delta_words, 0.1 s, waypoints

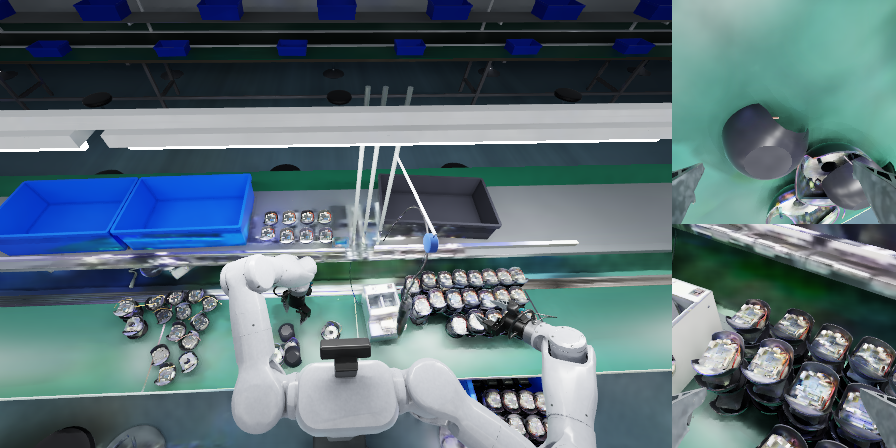R 522 931 390, -41 57 71, 85 -4 53, 82. L -166 1139 432, -19 92 -35, 74 -10 -66, 82. Camera 1226, 1 77 63, 100 -1 0

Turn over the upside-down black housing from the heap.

L left 15 down 5 near 1 tipaway 1 ccw 4 tipleft 4 open 1
